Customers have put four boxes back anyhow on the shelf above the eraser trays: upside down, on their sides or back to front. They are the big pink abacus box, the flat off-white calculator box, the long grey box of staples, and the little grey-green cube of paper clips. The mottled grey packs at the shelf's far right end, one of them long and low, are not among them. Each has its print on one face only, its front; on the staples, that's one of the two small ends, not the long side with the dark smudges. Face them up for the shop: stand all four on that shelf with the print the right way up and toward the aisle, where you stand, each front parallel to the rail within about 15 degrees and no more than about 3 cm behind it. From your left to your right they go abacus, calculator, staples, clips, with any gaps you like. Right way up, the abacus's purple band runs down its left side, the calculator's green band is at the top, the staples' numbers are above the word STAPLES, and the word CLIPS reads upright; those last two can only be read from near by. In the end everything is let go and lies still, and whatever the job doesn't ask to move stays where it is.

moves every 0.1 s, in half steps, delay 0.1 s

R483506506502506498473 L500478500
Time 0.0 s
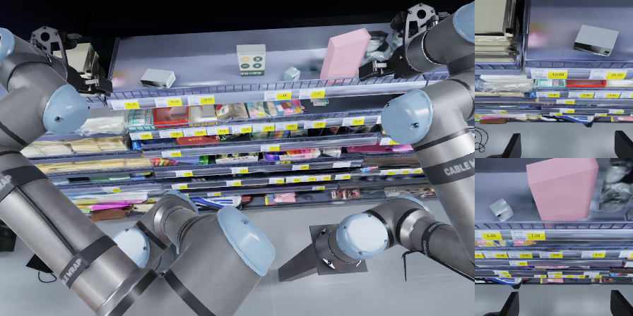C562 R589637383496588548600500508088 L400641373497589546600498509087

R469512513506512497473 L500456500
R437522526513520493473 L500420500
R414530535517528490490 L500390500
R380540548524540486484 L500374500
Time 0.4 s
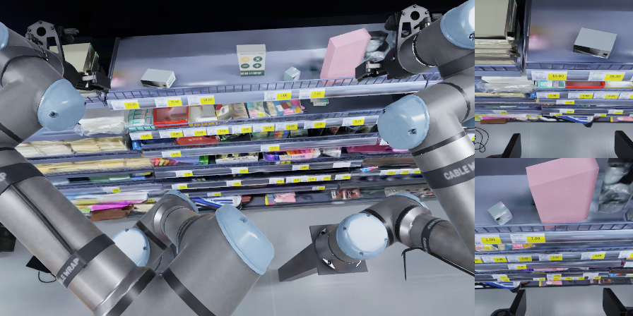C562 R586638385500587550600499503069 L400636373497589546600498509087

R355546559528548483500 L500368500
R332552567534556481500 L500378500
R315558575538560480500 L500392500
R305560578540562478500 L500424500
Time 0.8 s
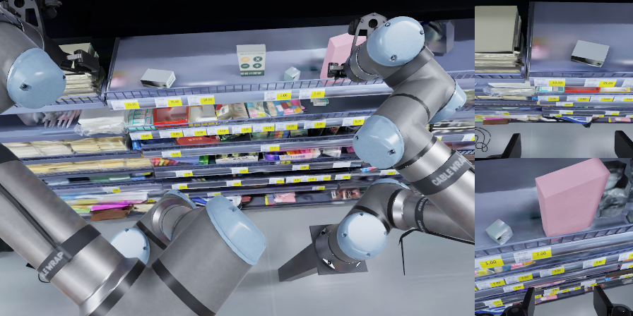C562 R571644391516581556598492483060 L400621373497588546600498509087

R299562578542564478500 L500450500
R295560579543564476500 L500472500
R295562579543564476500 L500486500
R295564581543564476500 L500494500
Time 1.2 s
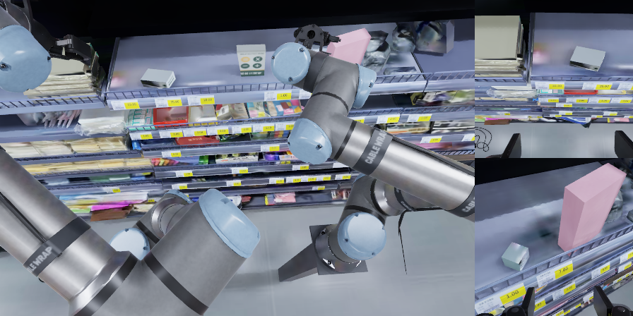C562 R549652401540569560589488456060 L400614373497589546600498509087

R295566581543566476500
R298570586541566476500
R300572588541566476500
R313570593540566478500
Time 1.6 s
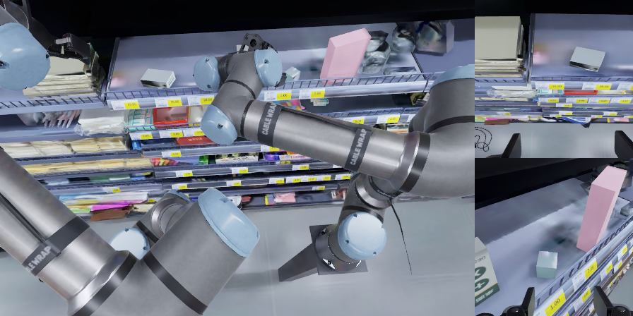C562 R525659411562554556571489431060 L400613373497589546600498509087

R325570599538564478500
R355566604534560479500
R380562606532558481500
R413558602528550485500
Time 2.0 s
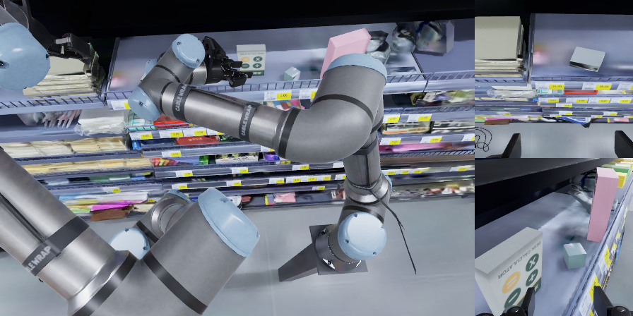C562 R503666423580540545550496414060 L400613373497589546600498509087

R438556596524546486500
R469550583519536490500
R491546571515530491500
R503536549511520495500
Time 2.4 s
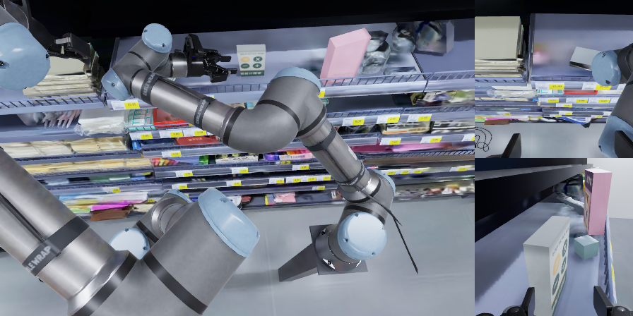C562 R493673434590531532533503406060 L400613373497589546600498509087

R507524531506512497500
R506514517504508498500
R505508509
R503504506
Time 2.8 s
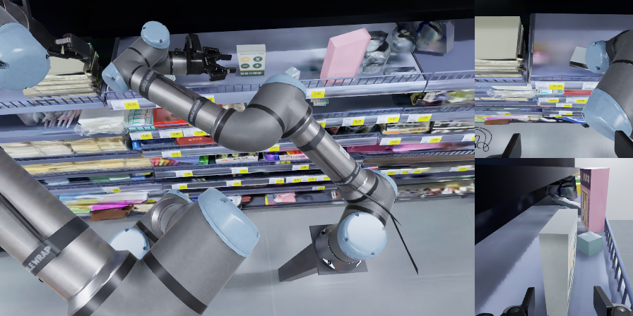C562 R493676439592528527527506404060 L400614373497589546600498509087

R504504504
R504502502
hold
hold
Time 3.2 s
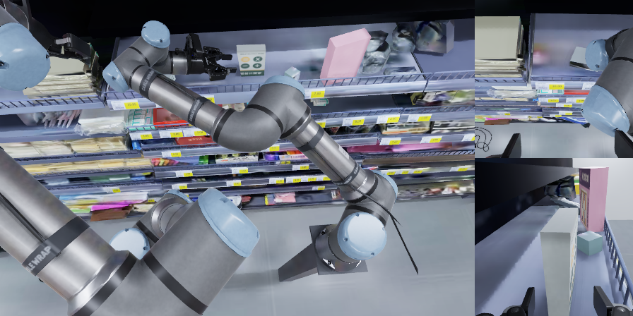C562 R494676439592528526526506404060 L400614373497589546600498509087

hold
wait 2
R516508506
R531514513502502500500
R554520520
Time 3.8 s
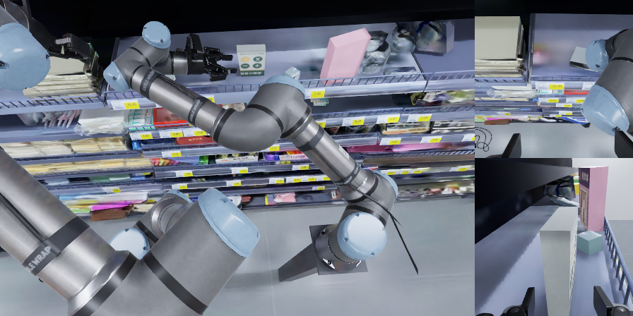C562 R494677439592528526525506403060 L400614373497589546600498509087

R572522526
R574522524
R570520521
R553514516500500500460
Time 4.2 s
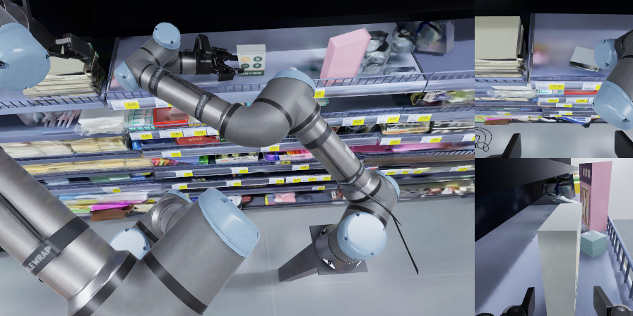C562 R502680442593528525525507403060 L400614373497589546600498509087

R535508512500500500460
R521504506500500500460
R512500505
R506498503500500500460
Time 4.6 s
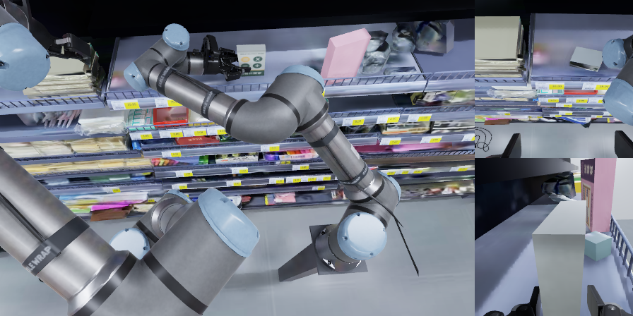C562 R507681443593528525524507403042 L400614373497589546600498509087

R504498502500500500465
R502498502500500500476
R502498502500500500477
R498484498500498500477
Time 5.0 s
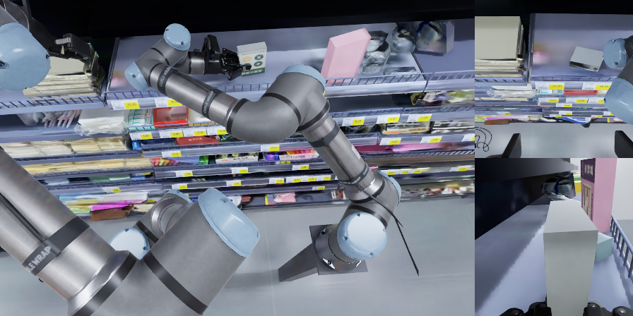C562 R507681443593528525524507403023 L400614373497589546600498509087

R496468496
R495458489501496506490
R494452483501496510490
R491462485501496510490
R491474485499496506490
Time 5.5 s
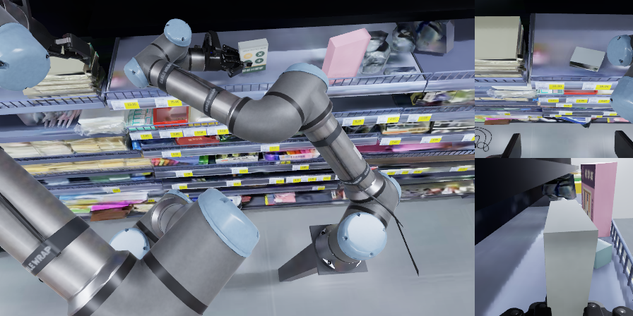C562 R508677443592529526525507403023 L400614373497589546600498509087

R491486489
R491494491
R491498493
R490500495
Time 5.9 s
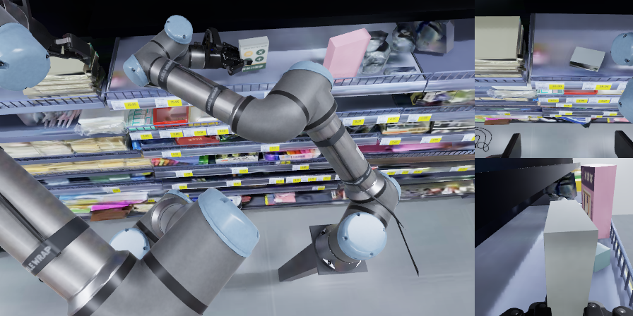C562 R508675442591531527526508404023 L400614373497589546600498509087

R492500495
R494500497
hold
hold
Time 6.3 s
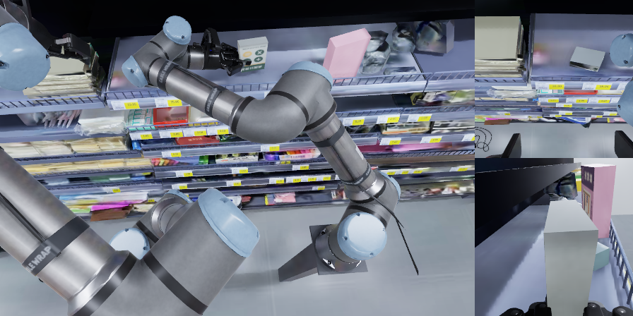C562 R507675442591531527526508404023 L400614373497589546600498509087

hold
hold
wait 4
R499500494501498512490 L509504509504508500464
R497496488502496522490 L518508518506516499464
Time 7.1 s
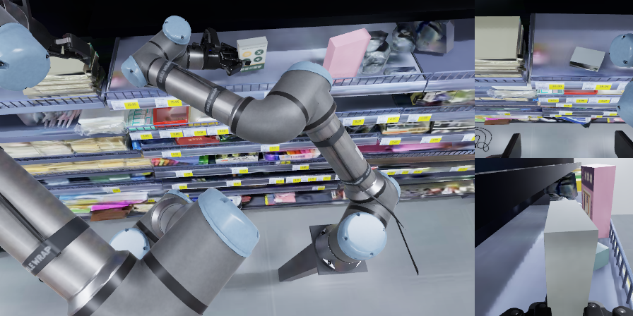C562 R507674442591531527526508404023 L400614373497589546600498509087

R492488477502492542490 L537518534512532497464
R489480469500488558490 L552526546516544498490
R482474464500484576490 L570536562523560496474
R478470462501482589490 L585542575527570495489
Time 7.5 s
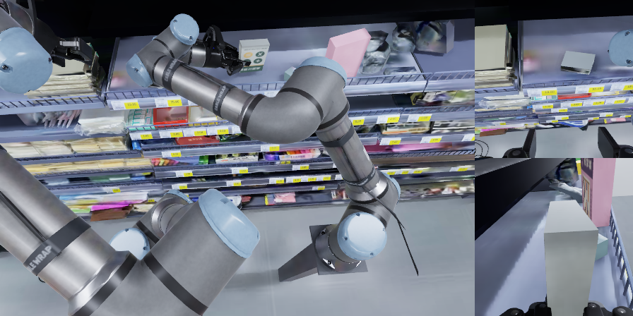C562 R506674440585544529527512404023 L404615376503587550600498498057

R473468465500480599490 L598548587531582493500
R471466467501480605490 L607552594535590494500
R471466473501480609490 L613556598537594494500
R474464477501482611490 L616556600539598494500
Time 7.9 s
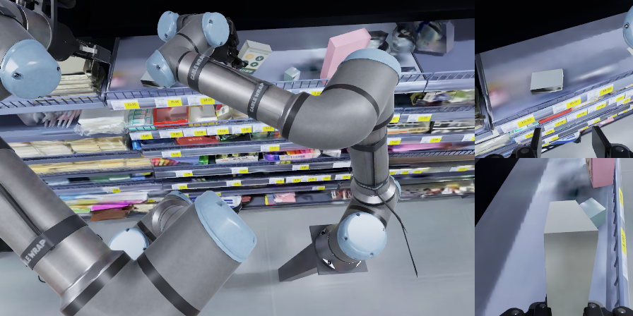C562 R503671435559573535527523406023 L415621386522580556594498466051

R472462479501480611490 L616558600539598492500
R472460481501480611490 L618558601539598492500
R472458481501480611490 L618560601539598492500
R472456481501480611490 L618560599539598492500
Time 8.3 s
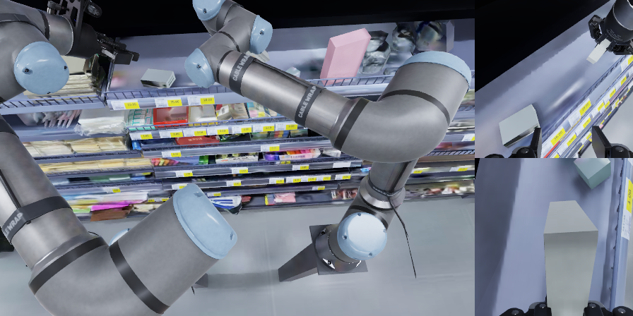C562 R499667432518591537521533408023 L428627398547570553573504431051

R474456481501482611490 L620562599539598492500
R474454479501482611490 L620560599539600492500
R476454479501482611490 L619560595537596492500
R476454479501482611490 L617560593535592494500
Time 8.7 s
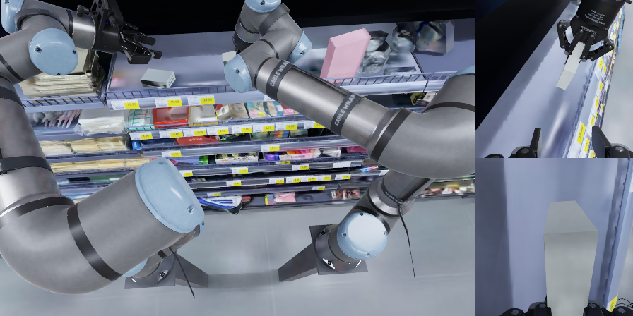C562 R495663430473589536510540409023 L442634410569561540539515409051

R478452480501482611490 L612558582533582493500
R478452478499482610490 L609558576529574493500
R482454478499482604490 L602554563525562495500
R484460478500484600490 L595552554521552496500
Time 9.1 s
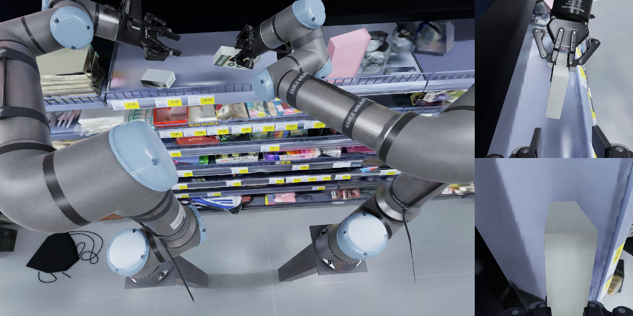C562 R490658428433567532497541409023 L456641420581555520506527404051

R488464481499484590490 L584548541515540495500
R492468481500486580490 L575542532510530497500
R496476483499488566490 L554532520506520499500
R497480486498490554490 L535520512504512498500
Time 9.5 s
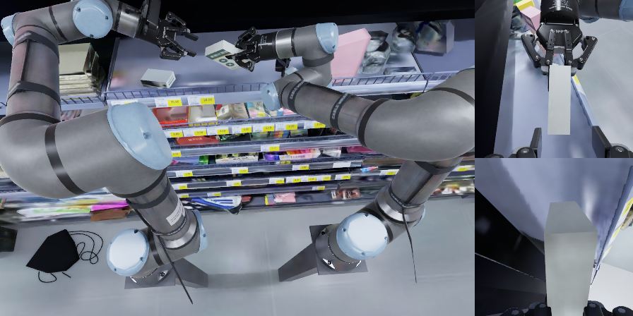C562 R488653426411536527487538408023 L466647425585552509489534407051

R501488488498494538490 L519512508502506500500
R503494492500496524490 L510506505
R504496496501498514490 L506502503
R504496498501500506490
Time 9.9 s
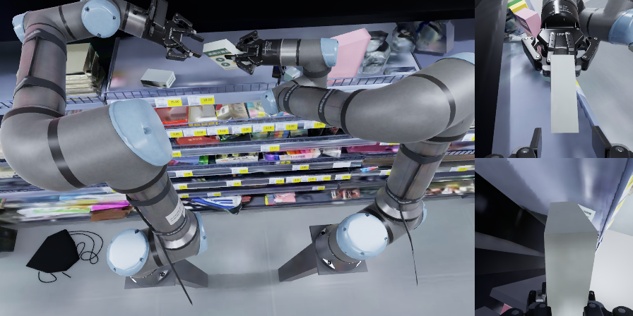C562 R487652425405519524484535408023 L469649426585552506486535407051

R504498500
R504498500
R504498502
hold
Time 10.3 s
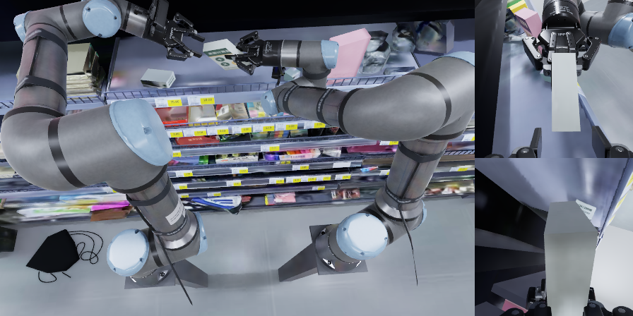C562 R487651425404517524483535408023 L469649427585552506485535407051

hold
hold
hold
hold
hold
